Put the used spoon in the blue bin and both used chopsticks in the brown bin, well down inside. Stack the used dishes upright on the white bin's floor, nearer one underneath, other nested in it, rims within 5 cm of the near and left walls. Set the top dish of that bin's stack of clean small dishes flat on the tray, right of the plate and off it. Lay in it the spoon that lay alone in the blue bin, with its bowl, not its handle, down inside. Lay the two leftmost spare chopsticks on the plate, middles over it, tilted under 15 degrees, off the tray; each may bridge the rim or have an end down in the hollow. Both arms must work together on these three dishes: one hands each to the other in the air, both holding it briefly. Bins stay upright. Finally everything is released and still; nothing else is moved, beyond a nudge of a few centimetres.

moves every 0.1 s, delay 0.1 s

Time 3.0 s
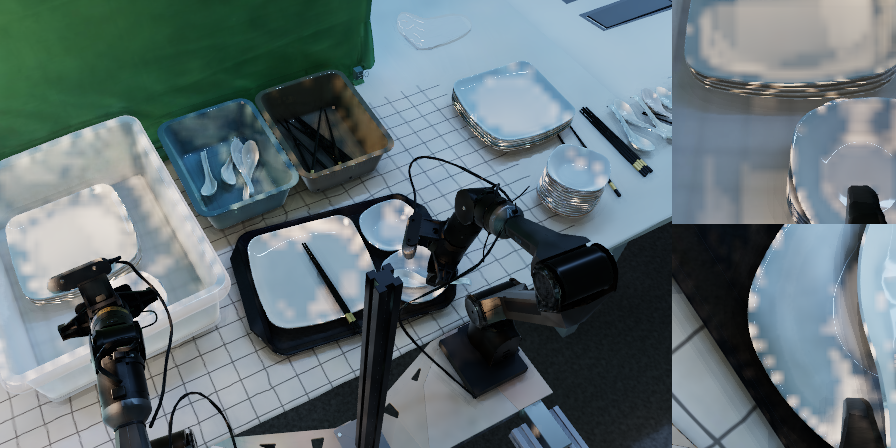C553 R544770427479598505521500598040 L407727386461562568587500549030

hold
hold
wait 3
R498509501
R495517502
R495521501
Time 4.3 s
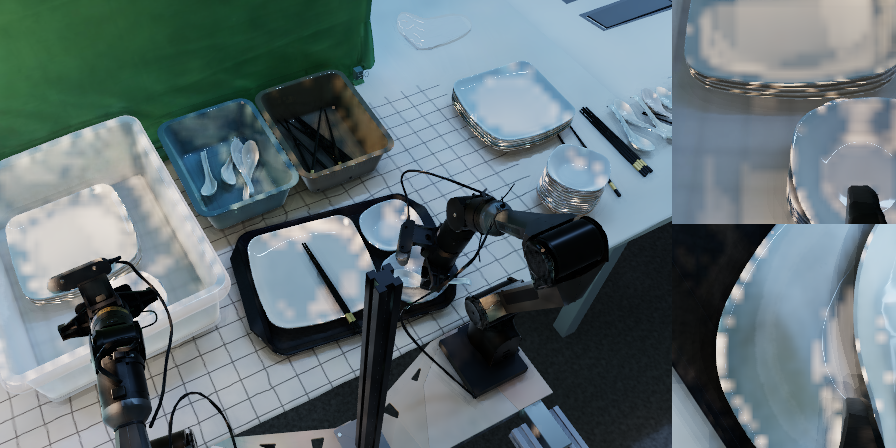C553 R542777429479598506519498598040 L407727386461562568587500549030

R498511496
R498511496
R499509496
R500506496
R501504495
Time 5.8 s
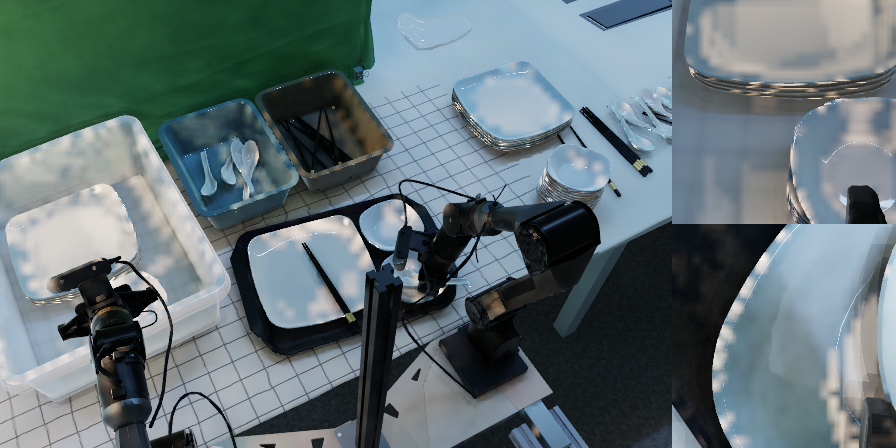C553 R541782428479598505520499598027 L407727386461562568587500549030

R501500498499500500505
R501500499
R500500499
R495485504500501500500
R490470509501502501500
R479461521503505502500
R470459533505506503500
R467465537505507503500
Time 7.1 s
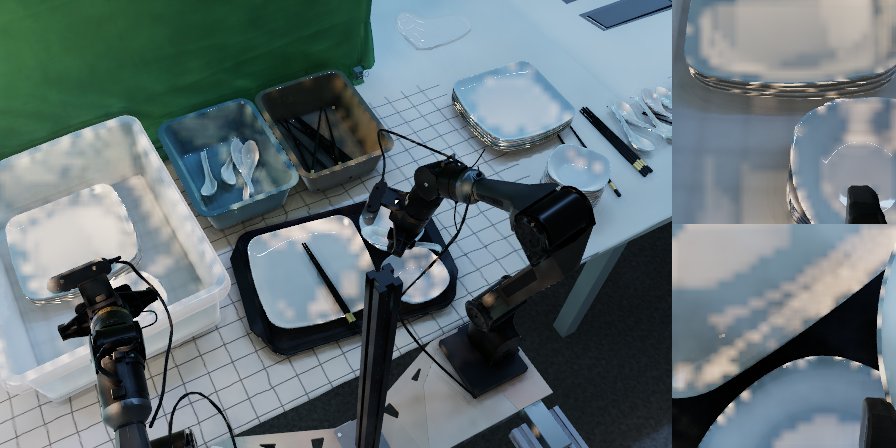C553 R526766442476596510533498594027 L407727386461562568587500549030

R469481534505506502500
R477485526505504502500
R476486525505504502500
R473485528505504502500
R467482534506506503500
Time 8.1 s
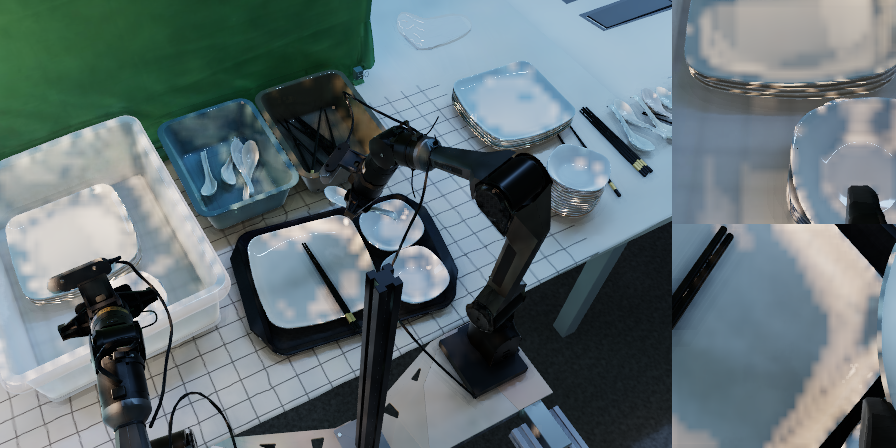C553 R505758461475595520547494588027 L407727386461562568587500549030

R475486525505505502500
R471485528505505502500
R466483532506507503500
R475485525506505503500
R475486525506505503500
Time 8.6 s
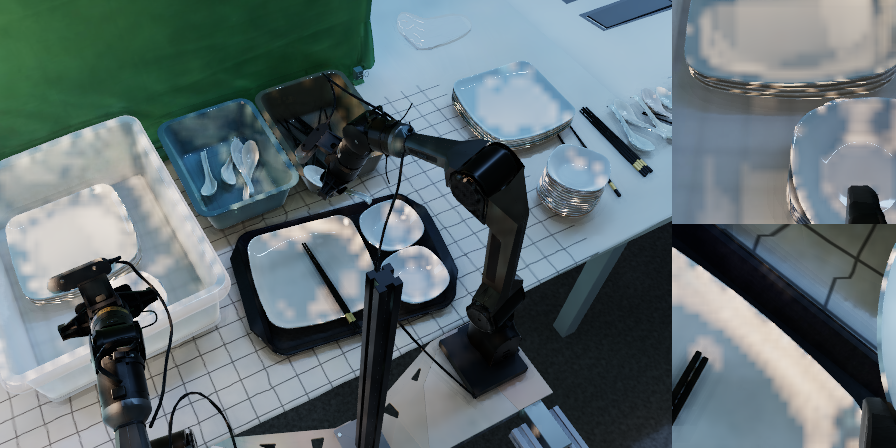C553 R494756470474593525554492584027 L407727386461562568587500549030

R471486528506505503500
R465484532506507503500
R474485525506505503500
R475486524506505503500
R472485527507506503500
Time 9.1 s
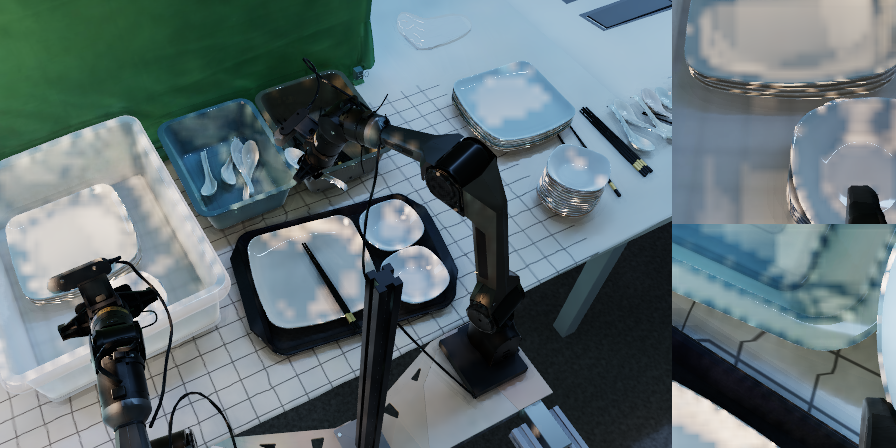C553 R484754479474591531561490579027 L407727386461562568587500549030

R466484532507508504500
R474486524506506503500
R474487524507506504500
R470488526508507504500
R464487530509508505500
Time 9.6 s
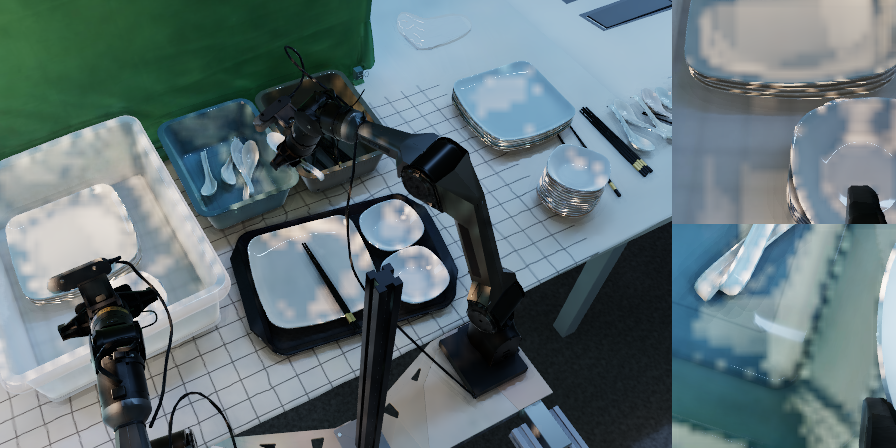C553 R473753488475589538568489572027 L407727386461562568587500549030

R474488522507506504500
R474493519507508504500
R470497520508510504500
R469498520508511504500
R471507514508512503500
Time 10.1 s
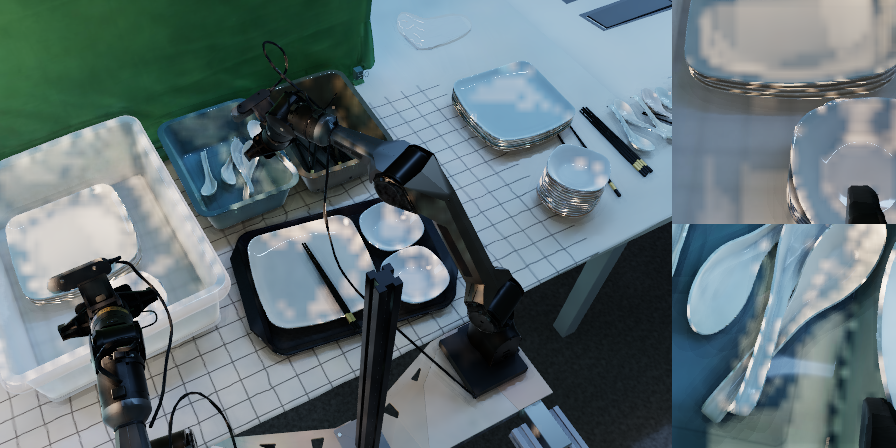C553 R461755496476585547577487563027 L407727386461562568587500549030

R474515510508513502500
R480512507507512502500
R486513505506509502500
R492512504505507501500
R493509504505506502500
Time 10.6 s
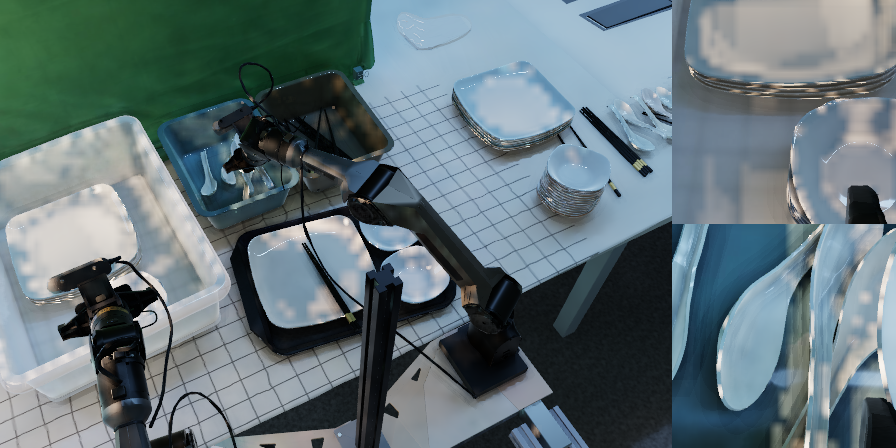C553 R452766497484583554585484550027 L407727386461562568587500549030

R493504505505505502500
R493501506505502502500
R494498507505501503500
R495496508505500503500
R495496508505500503500
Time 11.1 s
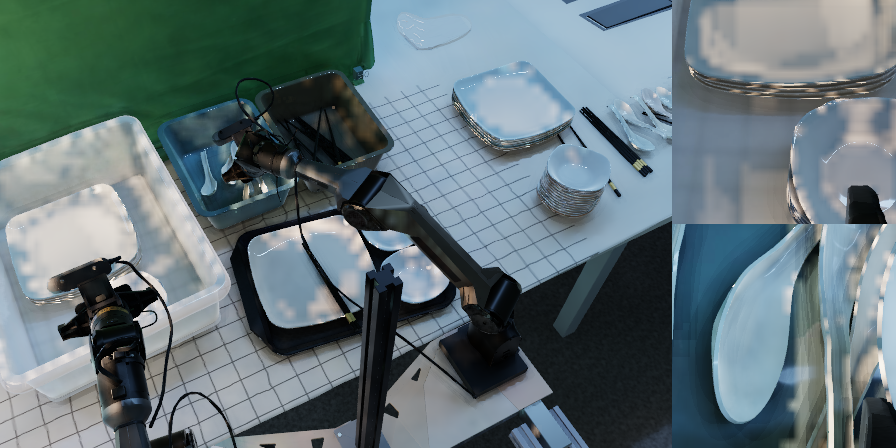C553 R452773497488582556588482545027 L407727386461562568587500549030

R496497508504499502500
R496498508504499502500
R496499508504499502500
R496497508504499502500
R496494507504500502500
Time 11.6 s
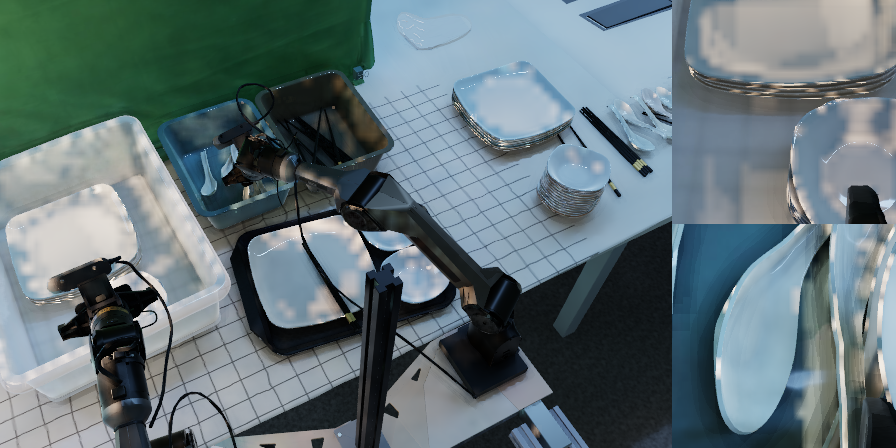C553 R451776498487582556588483545027 L407727386461562568587500549030

R497491506504500502500
R497489506504499502514
R496489506504499502514
R496487507504499502509
R496488505503499502500
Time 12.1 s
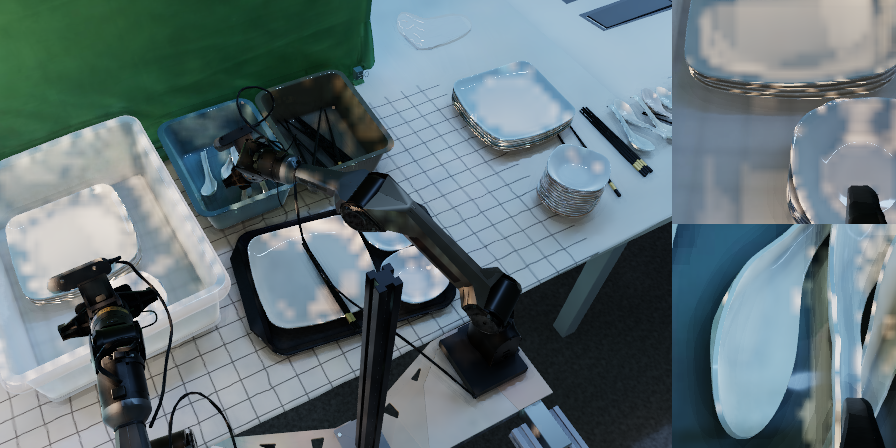C553 R451777498488581557588482545040 L407727386461562568587500549030

R497490504
R498493502
R499494502
R499496501
R500498501
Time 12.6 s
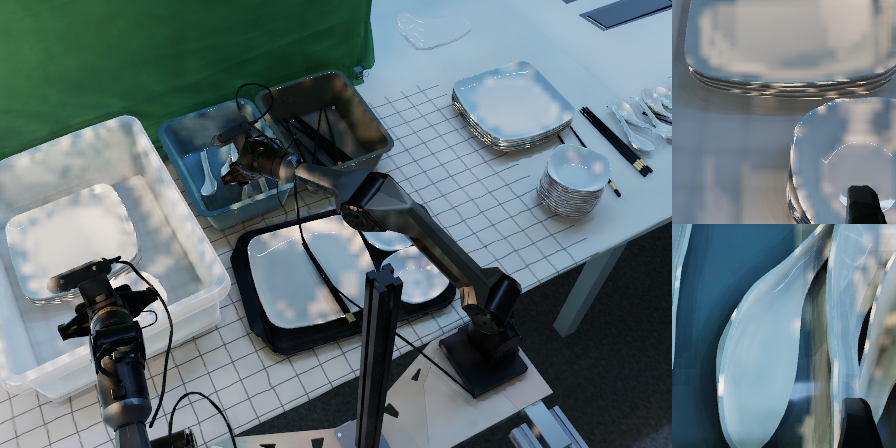C553 R450775499486580558588483545041 L407727386461562568587500549030

hold
hold
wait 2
R501486492
R502471484
R508464471498501499495
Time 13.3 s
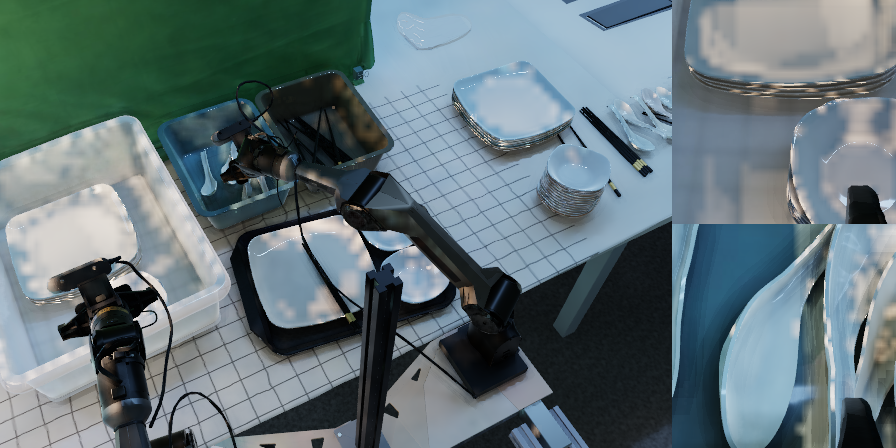C553 R450772499485579559588483545041 L407727386461562568587500549030

R512464461496501499495
R516476456495501499500
R518485456495502499500
R520491458495502499500
R520495458495502500500
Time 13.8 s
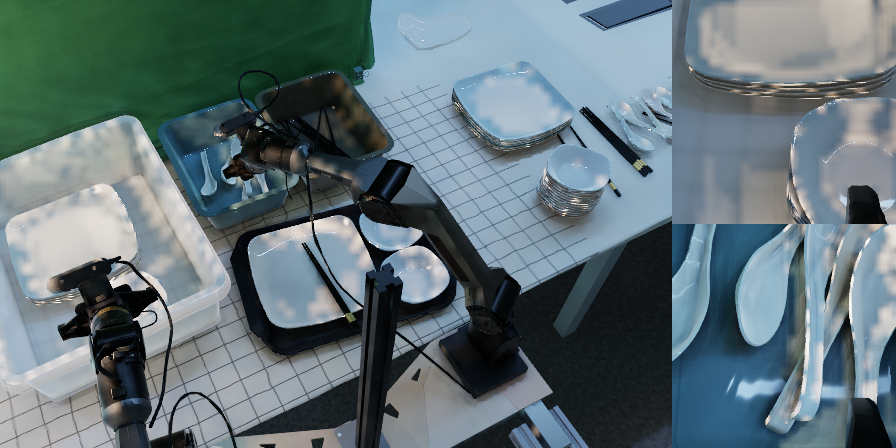C553 R456757486485581557588484545036 L407727386461562568587500549030

R520497459496502500500
R520498459496501501500
R513500471
R514503471497501500500
R517505468497501500500
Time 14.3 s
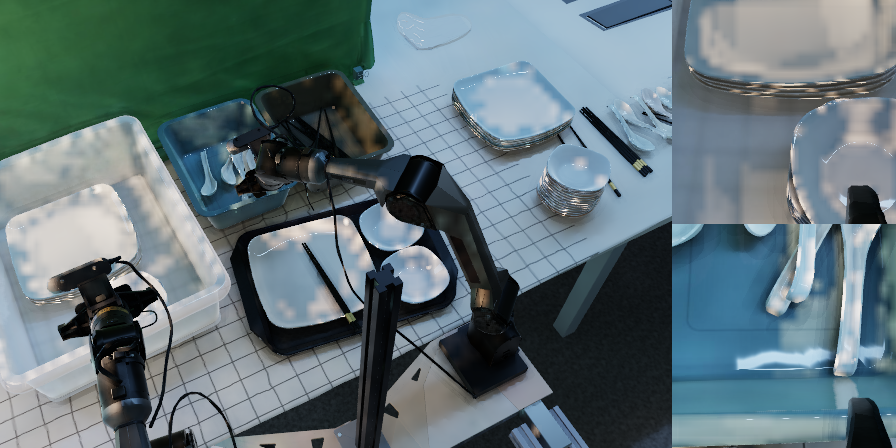C553 R464754471485583553589487544036 L407727386461562568587500550030

R521507461497501500500
R515506471
R515508471497501501500
R518510469497500500500
R522512463496500500500
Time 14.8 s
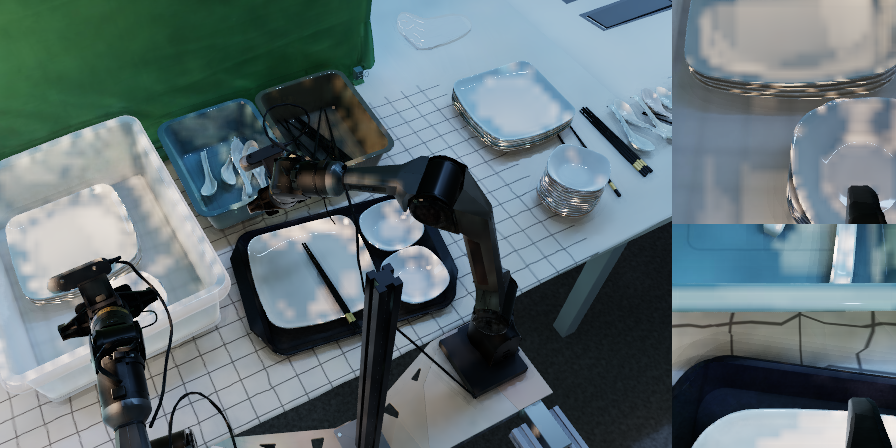C553 R471754459485585551589490544036 L407727386461562568587500550030

R516510472
R516510472
R519512469497501500500
R523514464497501500500
R517511473
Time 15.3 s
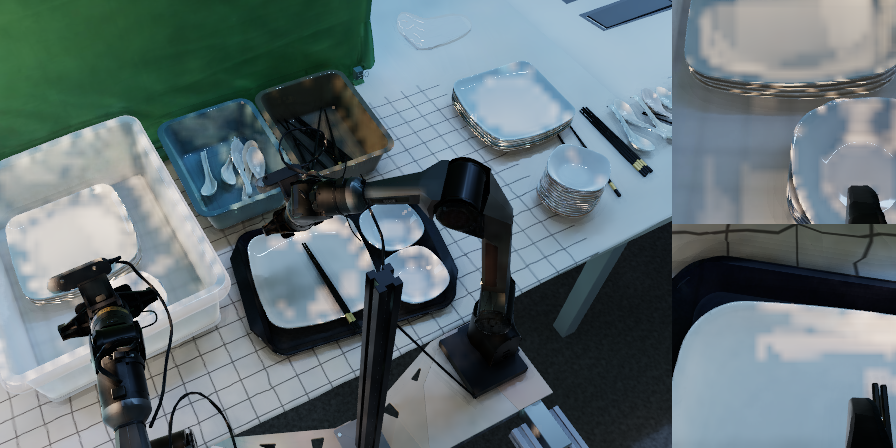C553 R479757447484586548589492545036 L407727386461562568587500549030

R518511473497500500500
R521513470497500501500
R525515465497500501500
R519513474
R519513475497500500500
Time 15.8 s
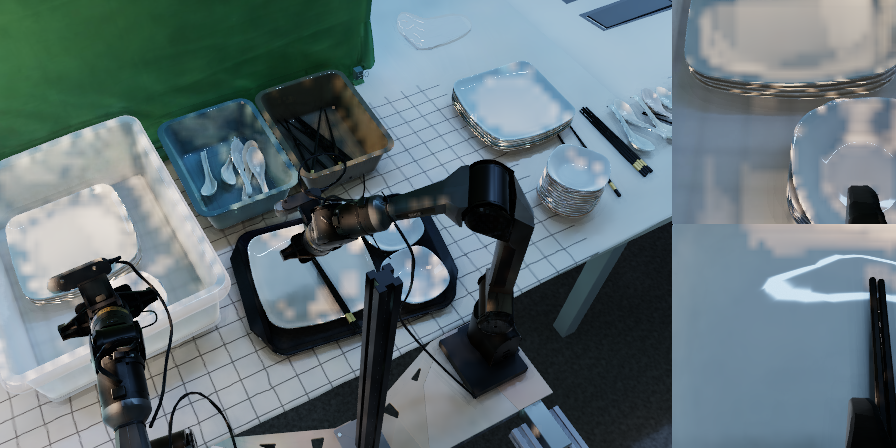C553 R487760435482588545589495545036 L407727386461562568587500550030

R520514473
R522515472497500500500
R520514476
R516514481498500499500
R513515485
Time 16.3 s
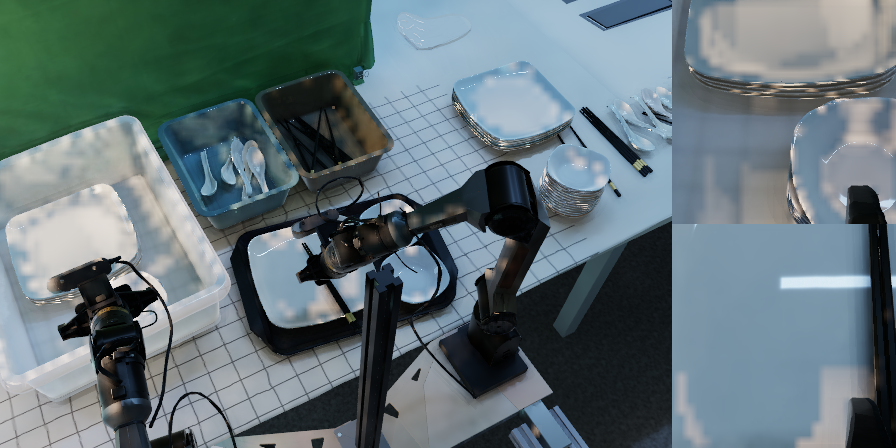C553 R494764425480589542589498546036 L407727386461562568587500550030

R512514488498500499500
R511513491
R509511492
R508510493
R508510493
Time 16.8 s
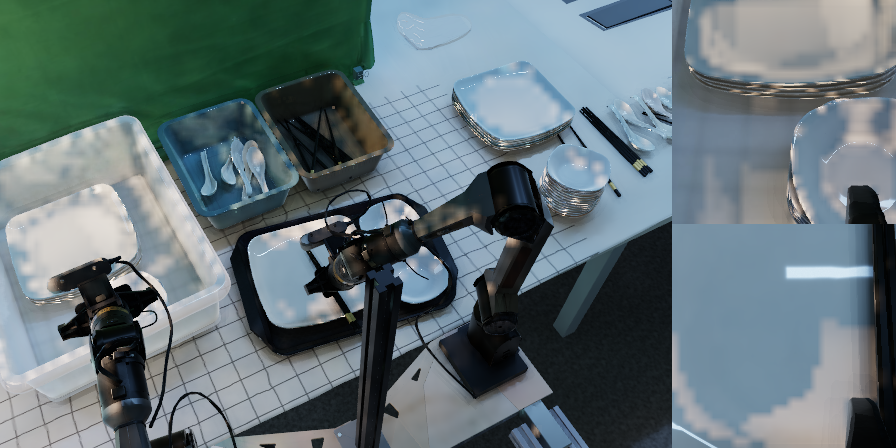C553 R497768421479589540589500546036 L407727386461562568587500550030

R509510493499501499500
R509509494
R507507496
R506506497
R505505498
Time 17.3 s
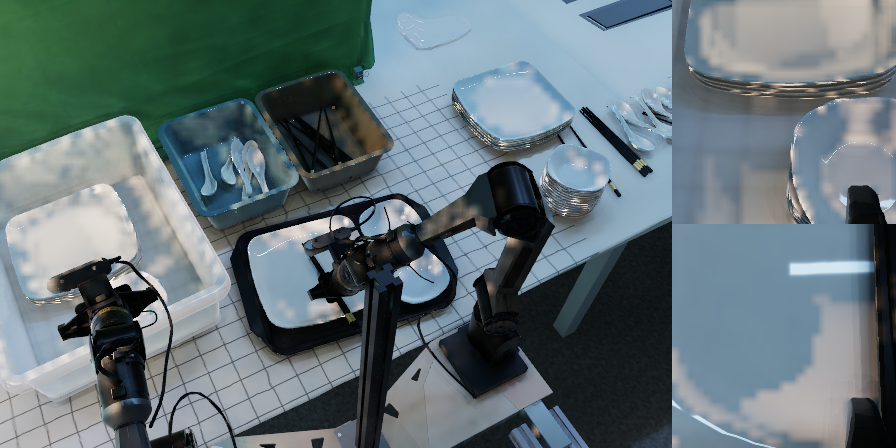C553 R498769419479590539589501546036 L407727386461562568587500550030

R505505499
R505505499
R505505499
R504504499
R503503499
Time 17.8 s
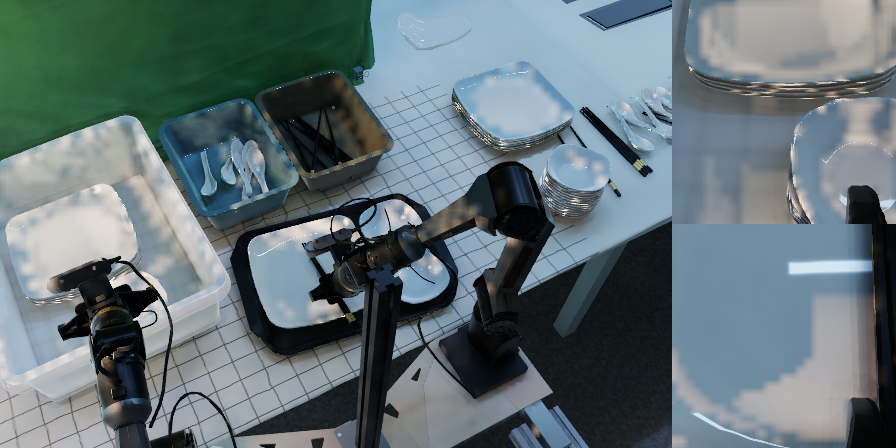C553 R499770418479590539589501546036 L407727386461562568587500550030

R502502500
hold
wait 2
R498510504
R496517507
R496517507
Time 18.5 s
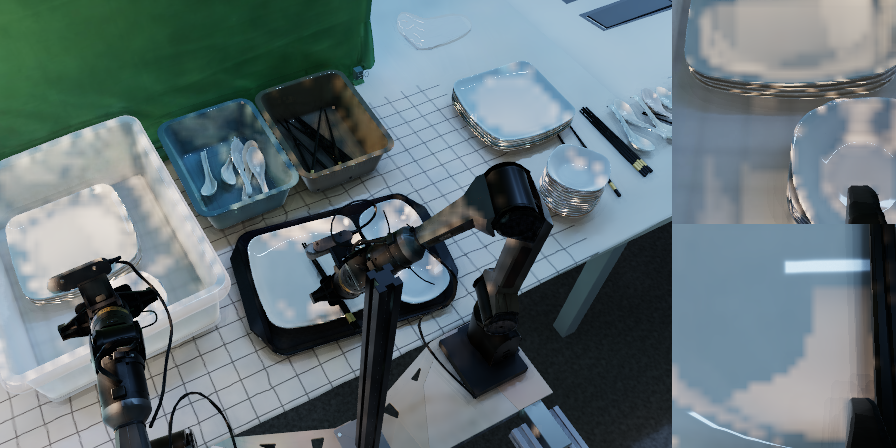C553 R499772419480590539589500546036 L407727386461562568587500550030

R496515508
R496513508
R497512508
R498510507
R499508506
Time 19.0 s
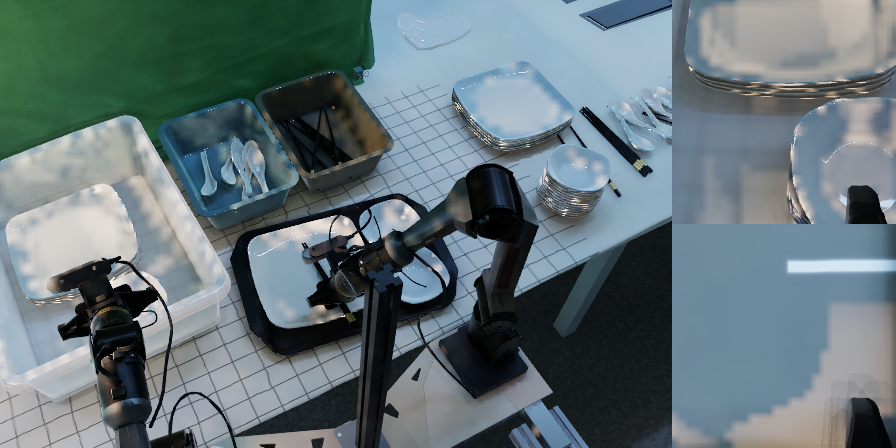C553 R497778421479590539588500547036 L407727386461562568587500550030

R499508506
R499508506
R499508506
R499505505
R500502504
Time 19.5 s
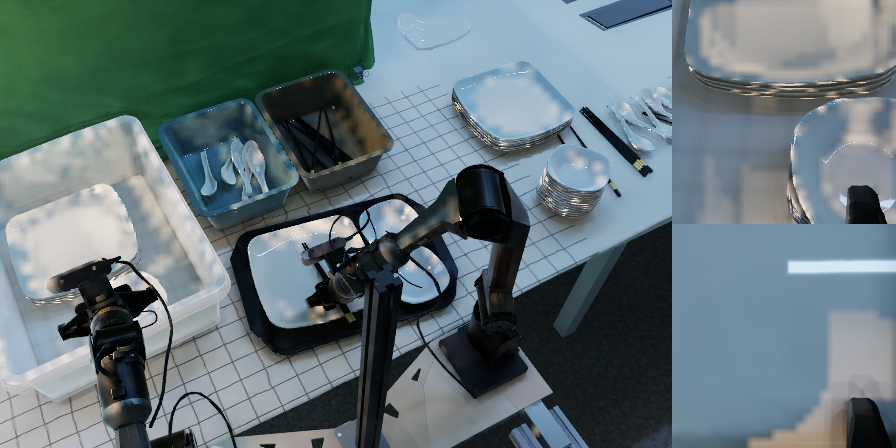C553 R496781422479590539588500547036 L407727386461562568587500550030

R501501503500500500495
R501500502500501500495
R501500503500501500490
R501500503500501500490
R501500502500501500490
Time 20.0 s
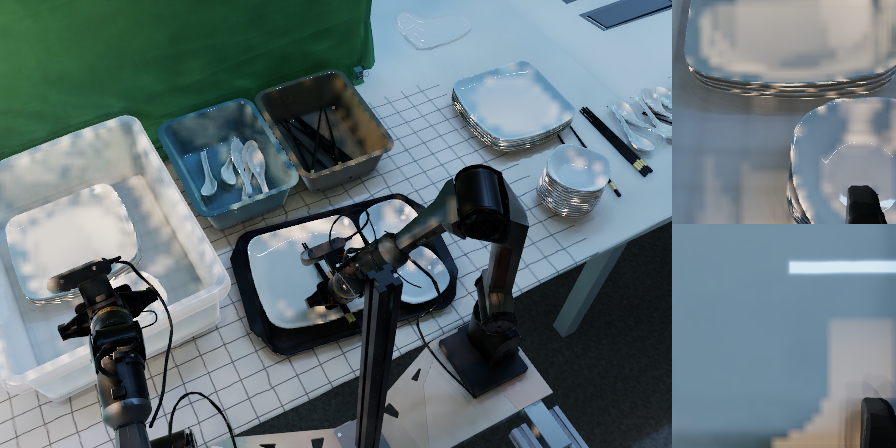C553 R496782422479590538588500547026 L407727386461562568587500550030

R501500501500500500490
R500500501500500500490
R500500500500500500492
R501500500500500500495
R501500500500500499495
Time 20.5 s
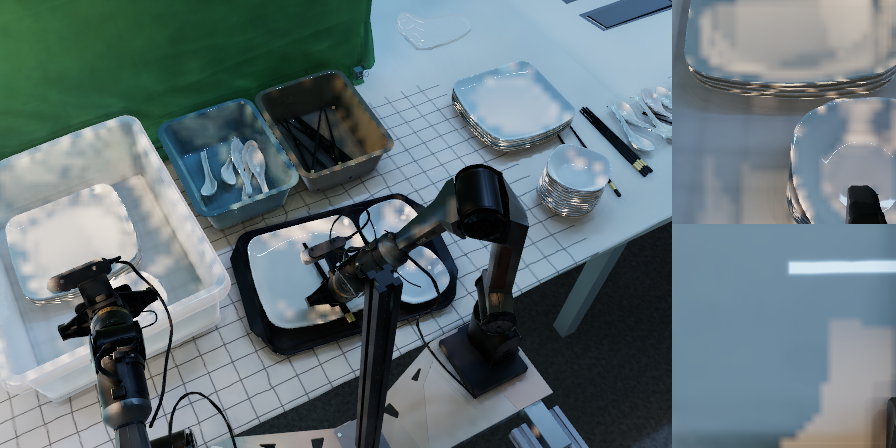C553 R496782423479590539588500547011 L407727386461562568587500550030

R500500500500500499495
R500500500500500500495
R500500500500500500505
hold
hold
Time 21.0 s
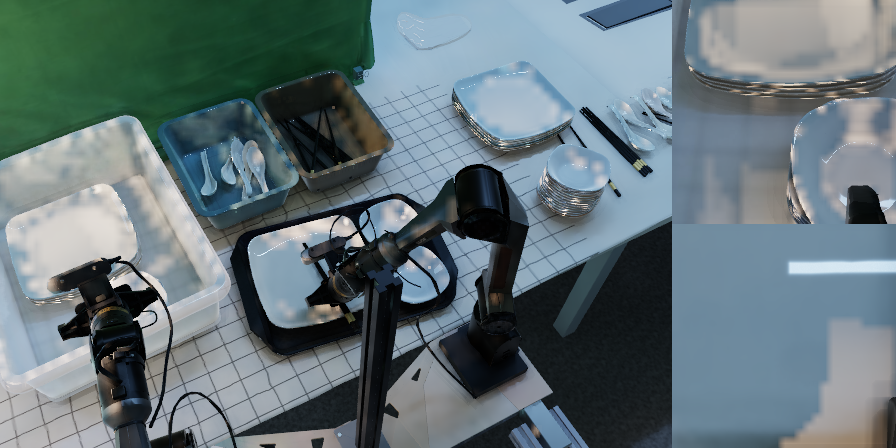C553 R496782423479590539588500547011 L407727386461562568587500550030

hold
R501484506
R501469512501500500500
R500457525502500500500
R499452535503499501500
R499454544504498501500
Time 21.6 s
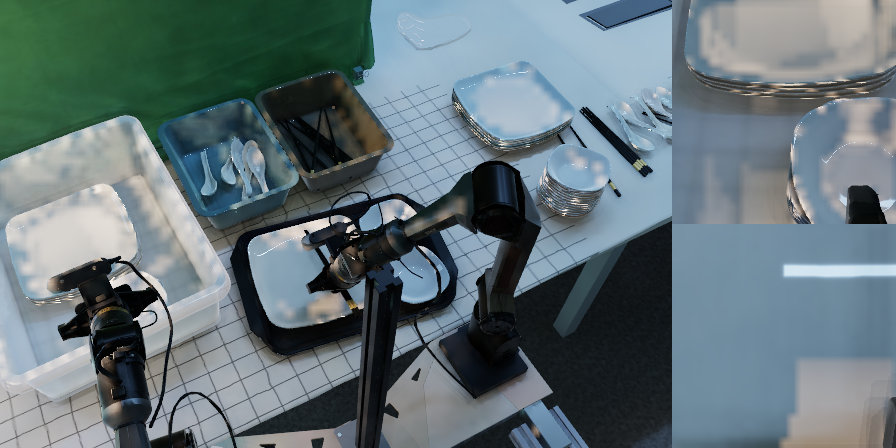C553 R497774428480590539589499547011 L407727386461562568587500550030

R499456549504498501500
R497463547503497501500
R496469543503497501500
R495474538502497501500
R494478538502497501500
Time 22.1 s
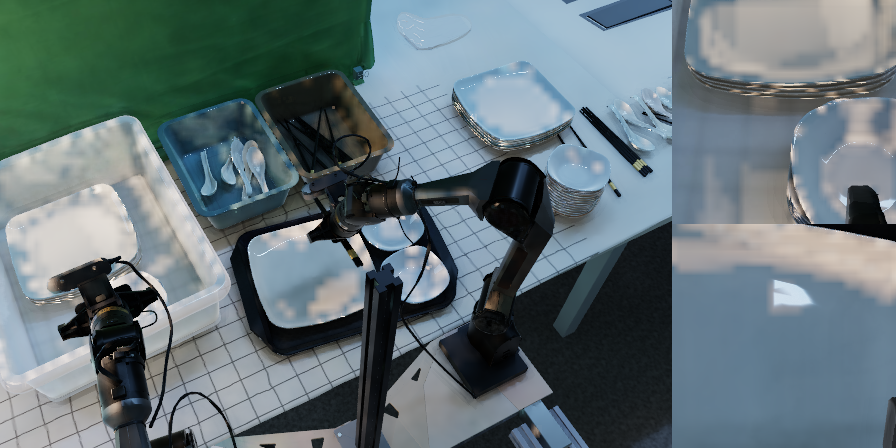C553 R497760447480588542588497548011 L407727386461562568587500550030

R493482540501497500500
R493484540501497500500
R492486541501497500500
R492488542501496501500
R492490542501496501500
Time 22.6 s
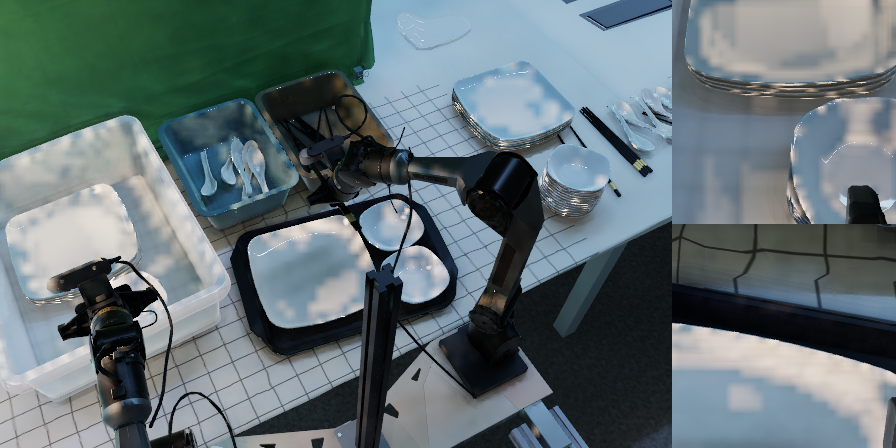C553 R496754464480588542587496550011 L407727386461562568587500550030

R491491543501496501500
R490491544502496501500
R491492544502496502500
R492493544502496502500
R492494544501496502500
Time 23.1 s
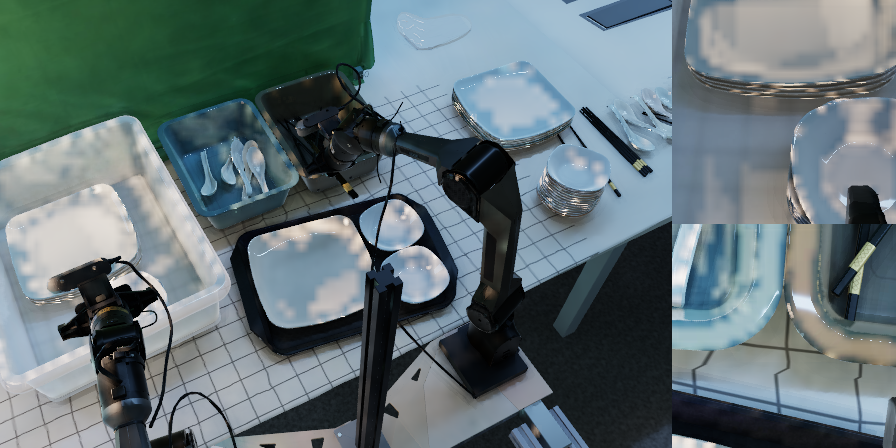C553 R494753482478588541584496553011 L407727386461562568587500550030

R492494544501496502500
R493495544501496502500
R493496544502495502500
R493497543502495502500
R494500542502495502500
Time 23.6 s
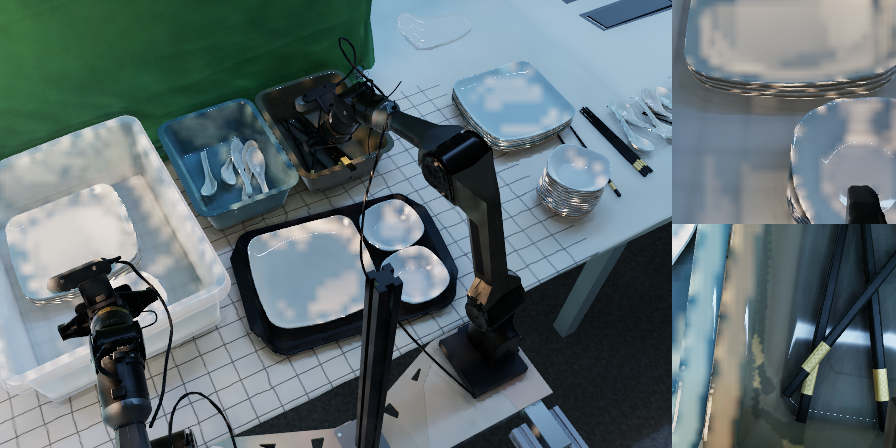C553 R492755500476588540582497558011 L407727386461562568587500550030

R495503542502495502500
R496504539502495503500
R497510536502495503500
R497516534502495504500
R497513526502496504500
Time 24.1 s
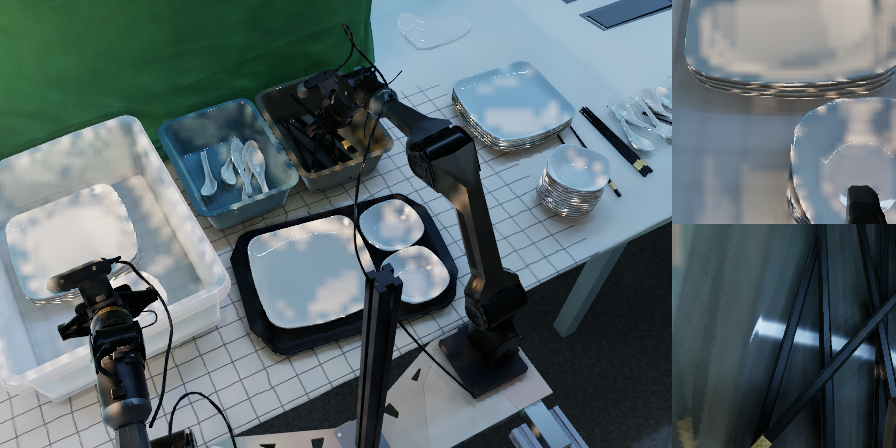C553 R492761516472588538578498562011 L407727386461562568587500550030

R496515520503497504500
R495514516504498504500
R494512515505498504500
R495507512505499504500
R497506508504500503500
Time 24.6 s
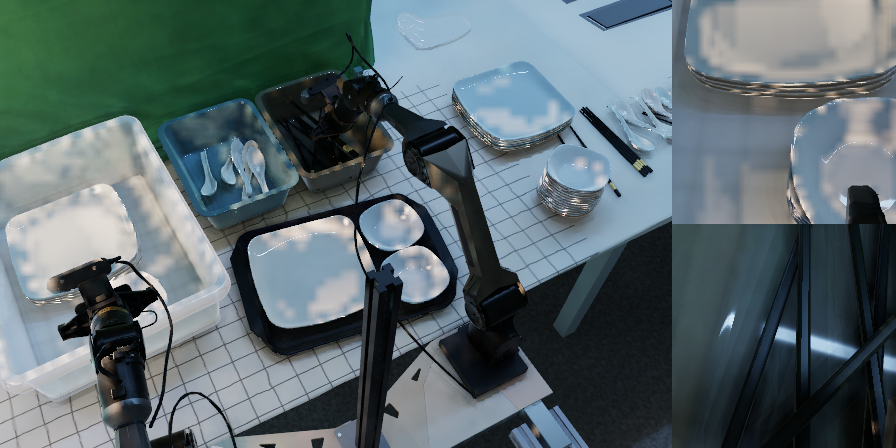C553 R492771522469588536576500565011 L407727386461562568587500550030

R497506506503500502500
R497505505503500502500
R497504505503500502500
R497503505503500502500
R496502505503500502500
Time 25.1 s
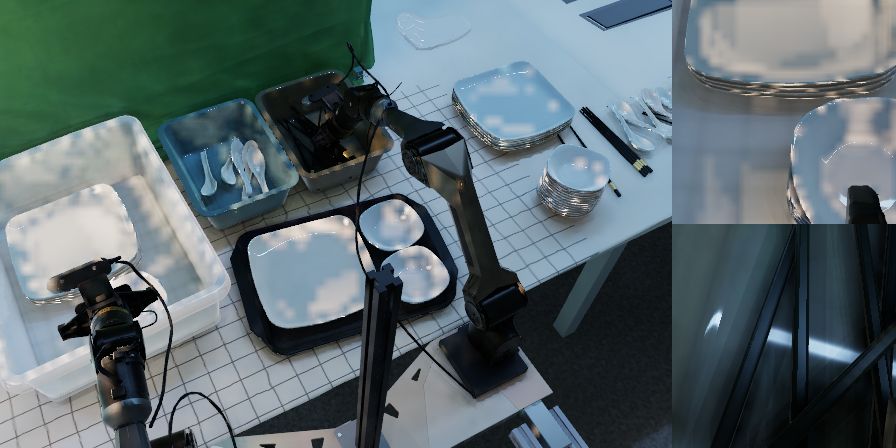C553 R492776522468587537575500566011 L407727386461562568587500550030

R497502505503501502500
R497502505503501502500
R496499504503500502500
R496496504502500502500
R496494504502500502517
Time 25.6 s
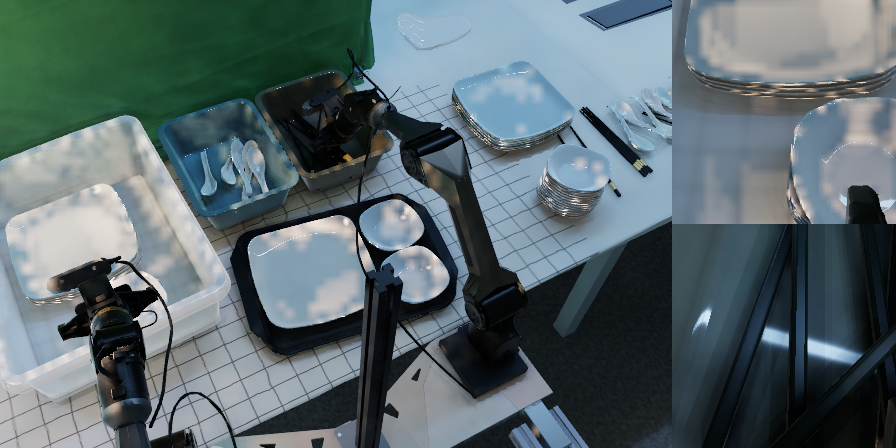C553 R492779522468587537576500566011 L407727386461562568587500550030

R496493504503500502517
R496492504503500502510
R497492505503500502500
R497493504
R498494503
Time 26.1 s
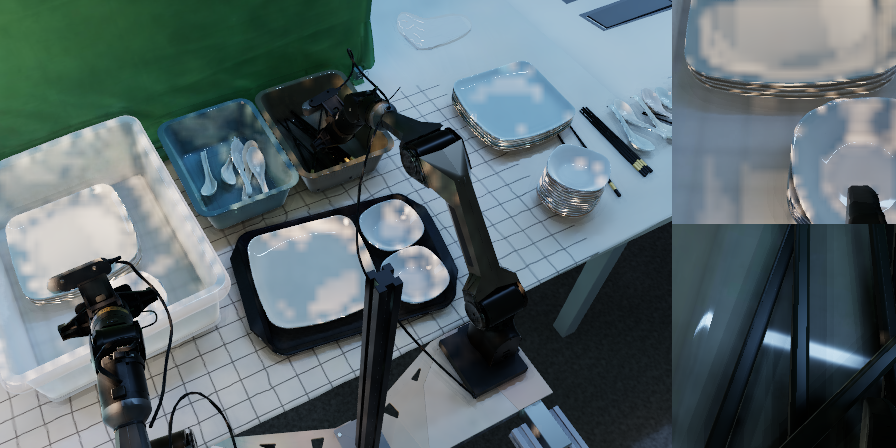C553 R492779523467587538575500566027 L407727386461562568587500550030

R498494502
R499495502
R499496501
R499497501
R499498501
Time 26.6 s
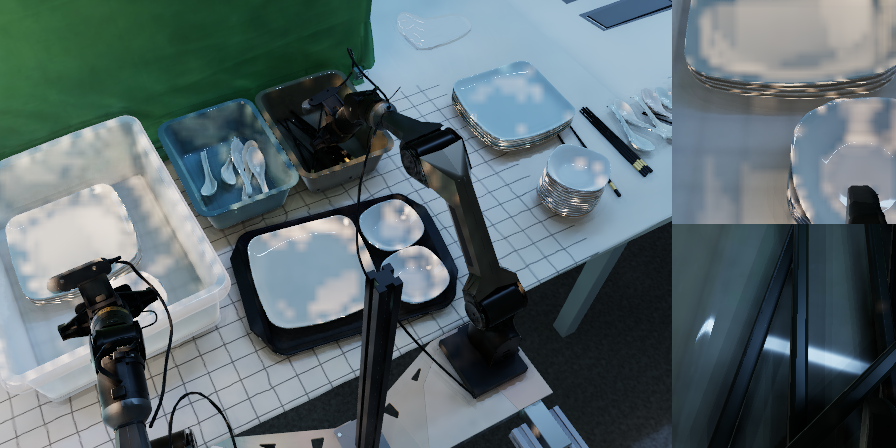C553 R491778523467586539575500566027 L407727386461562568587500550030

hold
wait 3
R503485493
R505470487
R509463474499500497500
R512466463498500495500
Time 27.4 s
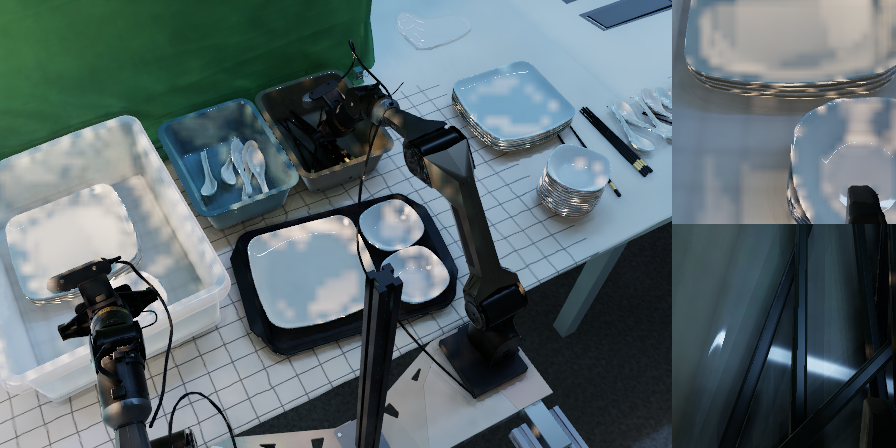C553 R492771522465584541575499566027 L407727386461562568587500550030

R513477456497500492500
R511486453496499492500
R511491454496500492500
R512494455497500492500
R513495455498500491500
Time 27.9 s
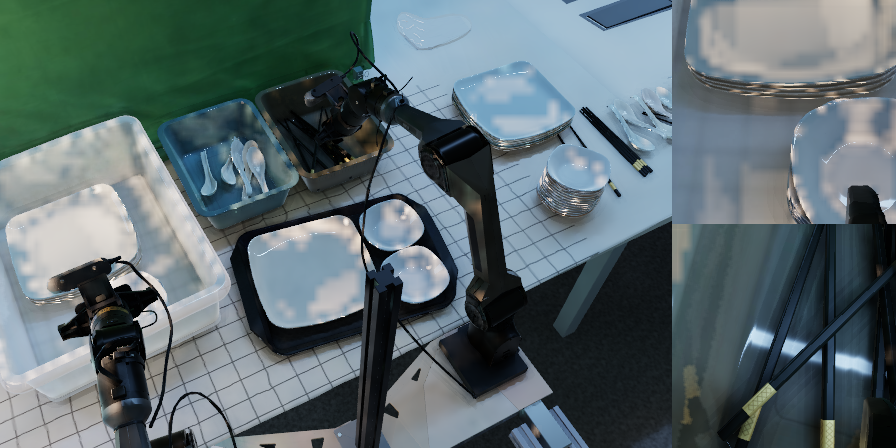C553 R496757507471587541575495566027 L407727386461562568587500550030

R514496455498500491500
R514499454498500491500
R515501454498500491500
R516503453498499491500
R512504468498500493500
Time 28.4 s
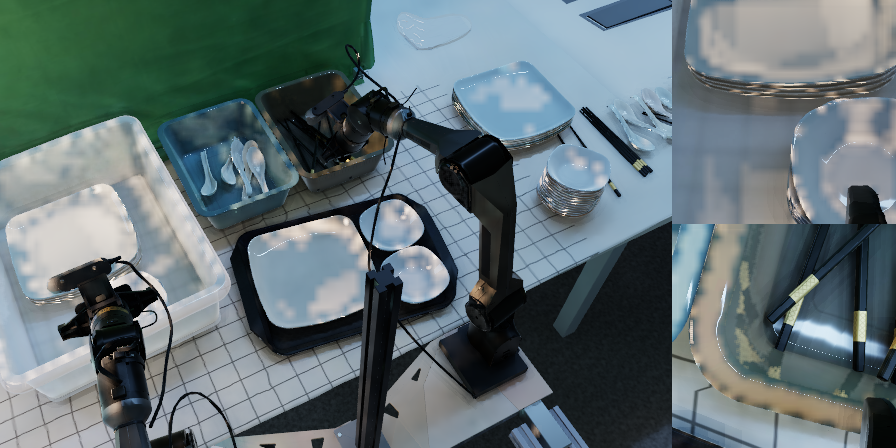C553 R500753490478589541574488566027 L407727386461562568587500550030

R513506468498500493500
R514508463498500493500
R517509456498500492500
R513508468498500493500
R514509469499500493500
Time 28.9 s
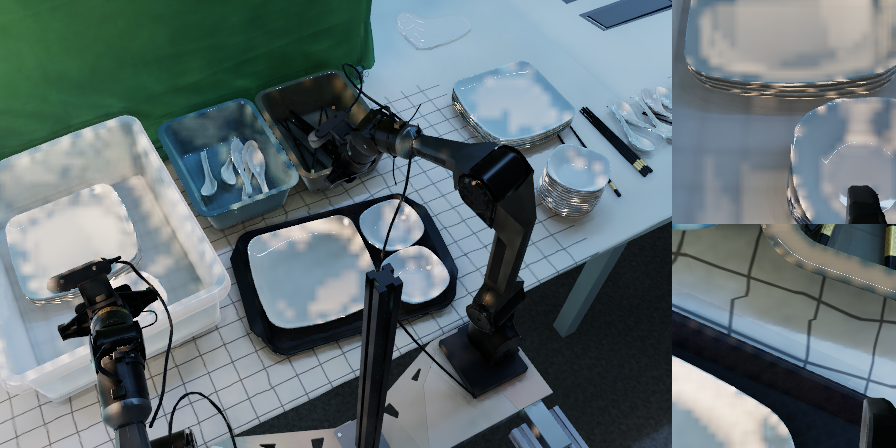C553 R503752475482590540572484568027 L407727386461562568587500550030

R516510465499500492500
R519512458499500491500
R520512456499500491500
R521513457500500491500
R522513457500500491500
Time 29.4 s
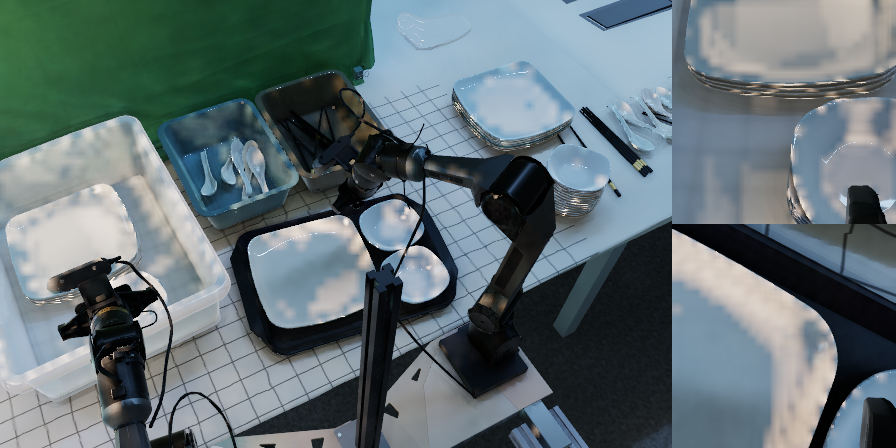C553 R508754460488591540570479569027 L407727386461562568587500550030

R518510471500500493500
R518510472500500493500
R519511468500500492500
R522513461500500491500
R524514460501500491500
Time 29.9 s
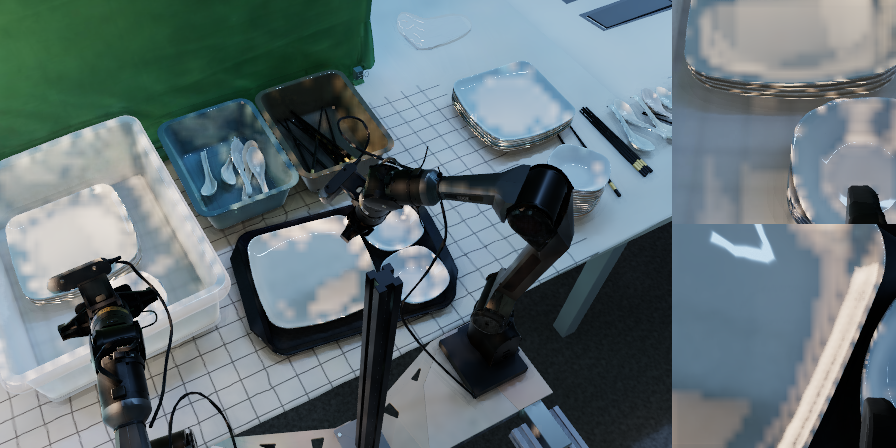C553 R512756446491591540567475570027 L407727386461562568587500550030

R526514461501500491500
R526514462502500492500
R521510475502500493500
R521511476502500493500
R522512475502500492500
